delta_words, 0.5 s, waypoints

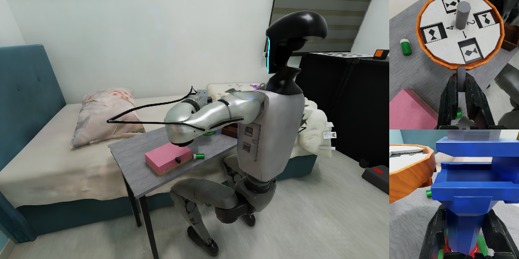R 61 380 821, -98 5 20, 20 -3 98, 40. L 34 324 651, 13 65 75, 99 -1 -16, 10. Camera 563, 0 49 87, 100 0 0

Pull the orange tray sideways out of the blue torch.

R left 1 down 1 near 2 ccw 1 close 40 L right 1 near 11 cw 1 close 10
